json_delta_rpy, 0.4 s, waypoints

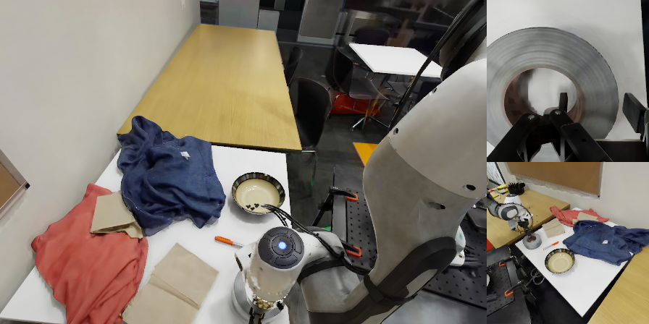R 369 314 48, -1 -3 -100, 0 100 -3, 59. Camera 404 521 734, 16 -72 -68, -95 -29 9

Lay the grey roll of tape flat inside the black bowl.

{"arm": {"position": {"x": 3.4, "y": 1.7, "z": -8.1}, "rotation": {"roll": 1.4, "pitch": -0.8, "yaw": 0.5}, "grip": 0.22}}
